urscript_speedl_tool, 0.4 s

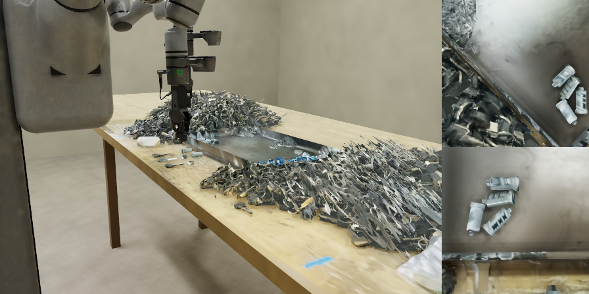R -106 249 1095, 3 100 -3, 53 -5 -85, 16. L -105 182 1249, 1 100 0, -23 0 -97, 41. Camera 298, 0 25 97, 100 0 0

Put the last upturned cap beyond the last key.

speedl(in_tool([-0.011, -0.015, 0.069, -0.01, -0.02, 0.17]), a=5) # right
rq_move(252) # right
speedl(in_tool([0.000, 0.000, 0.000, 0.00, 0.00, 0.00]), a=5) # left
rq_move(92) # left
